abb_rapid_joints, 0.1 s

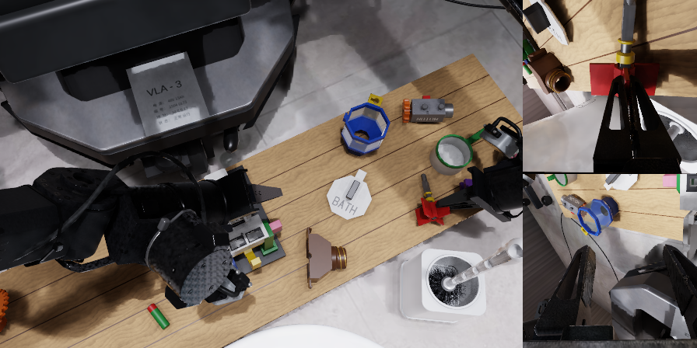R joints 48 116 -65 -16 6 40, 256 56 332, -7 68 -73, -15 -73 -67, 50. L joints 17 140 -105 44 -47 -123, 313 344 178, -23 -65 -73, 38 63 -68, 3. Camera 427 4 912, -33 12 -94, 34 94 0
T_ROB_R: MoveAbsJ [47.9,115.8,-64.7,-16.1,5.8,40.2], vmax, fine, tool0;
T_ROB_R: g_MoveTo 50.4;
T_ROB_L: MoveAbsJ [16.8,139.7,-105.3,44.1,-47.3,-123.2], vmax, fine, tool0;
T_ROB_L: g_MoveTo 2.6;

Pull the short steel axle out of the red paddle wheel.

T_ROB_R: g_MoveTo 50.3;
T_ROB_L: MoveAbsJ [17.3,137.0,-101.3,42.6,-47.0,-122.6], vmax, fine, tool0;
T_ROB_L: g_MoveTo 0.0;
